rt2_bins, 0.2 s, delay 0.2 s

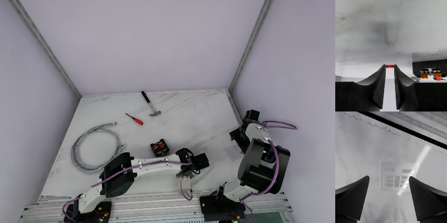R 267 -460 59, 16 -33 -93, -95 -32 -5, 79. L 203 -140 36, 30 -3 -95, -2 100 -4, 18. Camera -91 -61 842, 62 -2 -78, -5 -100 -1

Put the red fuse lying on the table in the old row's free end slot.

0 128 128 128 128 128 128 12 131 133 132 117 118 173 255
